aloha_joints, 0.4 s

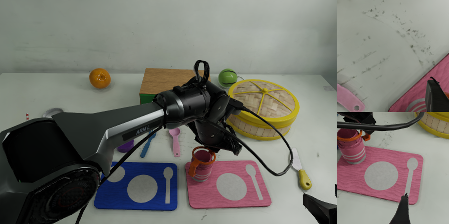R joints 13 24 -14 2 30 -2, 184 -251 170, 80 21 -57, 25 -97 -1, 60. L joints -48 130 -112 4 54 -9, 369 -104 78, 27 -24 -93, -66 -75 1, 13. Camera 12 19 520, 74 -1 -67, -1 -100 1
[-0.840, 2.269, -1.951, 0.065, 0.946, -0.155, 0.13, 0.233, 0.414, -0.252, 0.038, 0.527, -0.043, 0.60]

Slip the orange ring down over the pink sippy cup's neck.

[-0.847, 2.212, -1.754, 0.100, 0.721, -0.190, 0.00, 0.233, 0.414, -0.252, 0.038, 0.527, -0.043, 0.60]
